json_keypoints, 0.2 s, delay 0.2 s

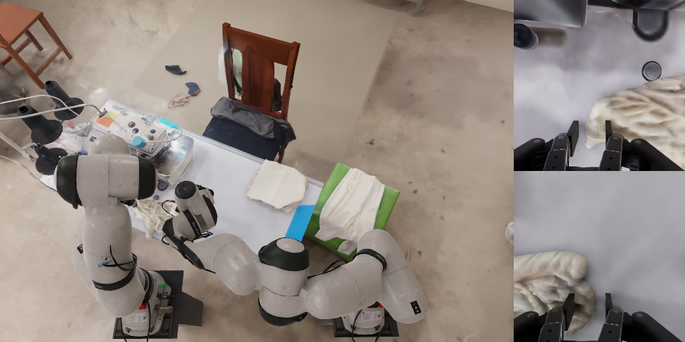R 284 247 22, 6 12 -99, -32 -94 -13, 39. L 358 530 18, 5 -15 -99, -40 -91 12, 35. Camera -145 -40 1288, 46 1 -89, -1 -100 -2
{"right": {"points": [277.4, 232.6, 141.0, 293.6, 274.1, 25.8, 274.9, 218.9, 18.2]}, "left": {"points": [352.4, 548.5, 136.7, 347.4, 505.1, 21.6, 369.1, 555.1, 14.9]}}

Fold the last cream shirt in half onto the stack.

{"right": {"points": [272.2, 230.3, 139.6, 282.5, 253.1, 21.8, 276.2, 234.3, 19.3]}, "left": {"points": [353.0, 551.3, 135.2, 354.4, 523.9, 18.0, 362.3, 542.1, 15.5]}}
